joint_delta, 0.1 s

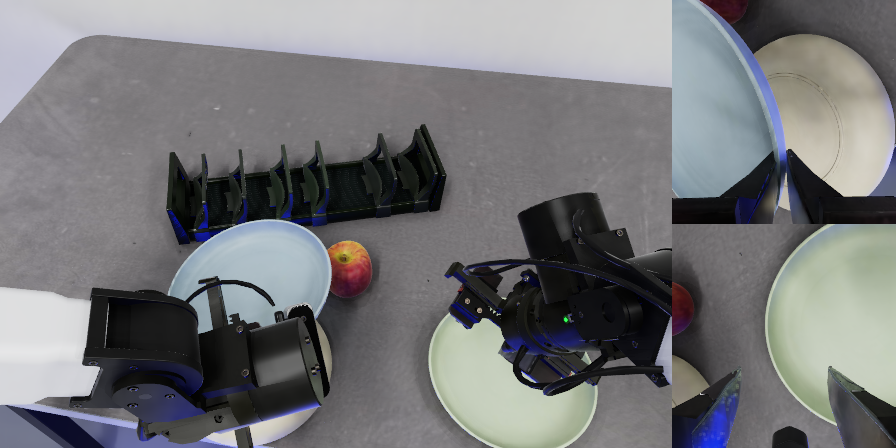R joints 25 69 49 -44 -5 50, 253 -175 113, 34 25 -91, -37 -85 -37, 52. L joints -69 84 57 -51 -33 2, 186 65 109, 54 3 -84, -78 -36 -51, 5. Camera -27 -59 615, 62 10 -78, 16 -99 0

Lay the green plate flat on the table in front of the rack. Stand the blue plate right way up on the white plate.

R500500501500513502501 L456514484477472481495
